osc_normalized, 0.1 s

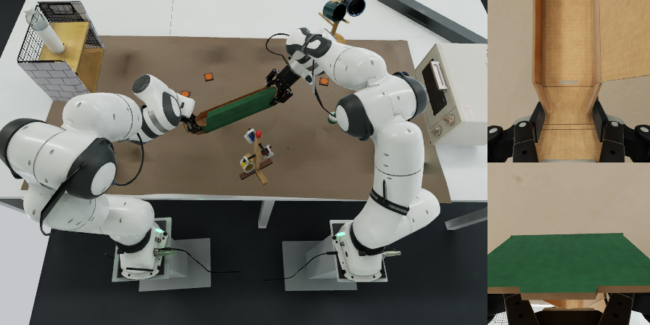R 569 -73 23, -28 62 -74, -91 -41 0, 73. L 425 219 38, 15 -34 -93, -90 -43 1, 55. Camera -203 21 1079, 40 0 -92, 1 -100 0

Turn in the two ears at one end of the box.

[0.000, 0.000, 0.000, 0.000, 0.000, 0.000, -0.66, 0.001, -0.005, 0.004, 0.000, 0.009, 0.000, 0.19]
